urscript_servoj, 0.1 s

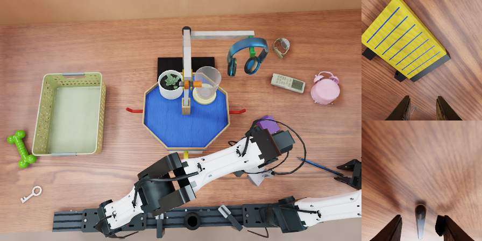R joints -73 119 71 -66 -19 37, 124 -488 16, 21 45 -87, -91 42 0, 37. L joints -69 128 107 -74 -9 64, 174 -126 74, 12 12 -99, -73 68 0, 24. Camera 33 31 895, 32 0 -95, -2 -100 -1
servoj([-1.2770, 2.0738, 1.2391, -1.1557, -0.3260, 0.6440]) # right
rq_move(154) # right
servoj([-1.2081, 2.2280, 1.8710, -1.2845, -0.1535, 1.1121]) # left
rq_move(189) # left

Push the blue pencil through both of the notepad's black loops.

servoj([-1.2741, 2.0877, 1.2386, -1.1543, -0.3312, 0.6461]) # right
rq_move(156) # right
